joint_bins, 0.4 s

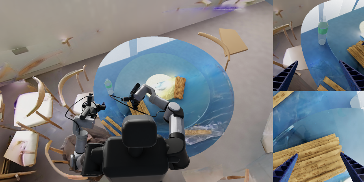R joints -76 -27 59 -65 -73 68 -136, 486 16 85, 14 37 -92, 98 9 18, 103. L joints -8 29 16 -138 33 83 81, 440 285 230, 82 -11 -56, -14 -99 0, 103. Camera -129 -11 1348, 50 -2 -86, -5 -100 -1

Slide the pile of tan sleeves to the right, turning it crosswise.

124 136 130 136 127 128 117 255 128 128 128 128 128 128 128 255
